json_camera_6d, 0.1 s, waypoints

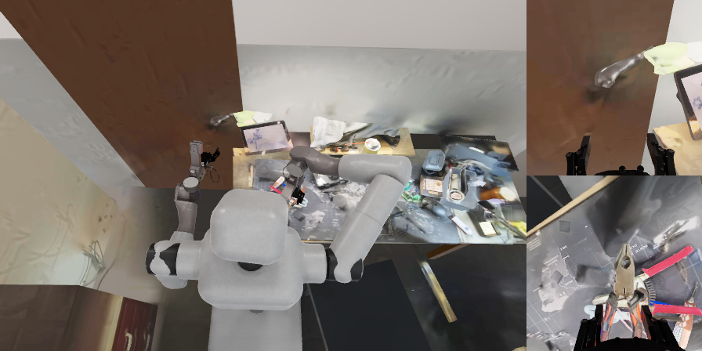R 126 102 1239, 0 57 82, -84 -44 31, 47. L -249 -122 1327, 17 -68 72, 98 16 -8, 70. Camera 1217, 0 -48 -88
{"right": {"position": [0.126, 0.102, 1.239], "rotation": [-0.535, 0.691, -0.486, -0.845, -0.438, 0.307], "gripper": 0.047}, "left": {"position": [-0.249, -0.122, 1.327], "rotation": [0.057, -0.719, -0.693, 0.984, 0.158, -0.083], "gripper": 0.070}}

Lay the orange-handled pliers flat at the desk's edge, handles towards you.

{"right": {"position": [0.137, 0.105, 1.238], "rotation": [-0.673, 0.583, -0.455, -0.738, -0.567, 0.365], "gripper": 0.002}, "left": {"position": [-0.249, -0.122, 1.327], "rotation": [0.057, -0.719, -0.693, 0.984, 0.158, -0.083], "gripper": 0.070}}
